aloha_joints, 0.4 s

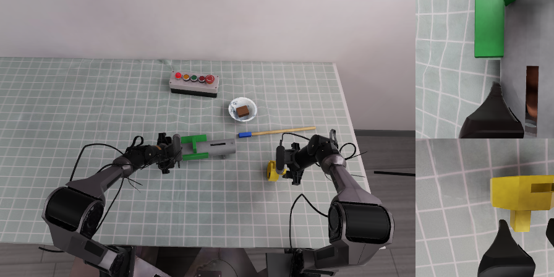R joints -3 95 -55 16 53 -98, 292 -270 61, 3 17 -99, 99 -10 2, 45. L joints -21 100 -51 -23 17 88, 359 138 42, 40 -29 -87, -92 -12 -38, 58. Camera 7 4 917, 42 0 -91, 2 -100 0
[-0.361, 1.742, -0.893, -0.395, 0.301, 1.537, 0.58, -0.059, 1.660, -0.958, 0.287, 0.922, -1.705, 0.46]

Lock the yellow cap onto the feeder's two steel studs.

[-0.361, 1.742, -0.893, -0.395, 0.301, 1.537, 0.44, -0.036, 1.711, -0.931, 0.302, 0.860, -1.712, 0.45]
